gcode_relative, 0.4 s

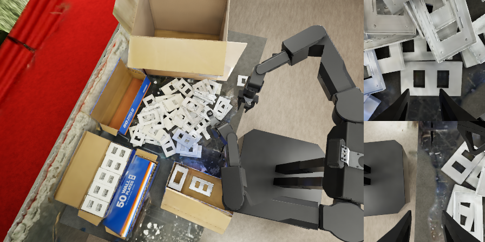R 345 -225 134, 5 57 -82, 100 -10 -1, 36. L 469 -102 74, 23 -22 -95, -72 -69 -2, 37. Camera 554 203 1263, 7 -25 -97, -97 -25 -1

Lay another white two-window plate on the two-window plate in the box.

T1 G91 G1 X0.0 Y0.0 Z0.0 A0.0 B0.0 C0.0 S35.4
T2 G91 G1 X-1.4 Y-3.1 Z-10.2 A-0.1 B0.4 C0.2 S38.8
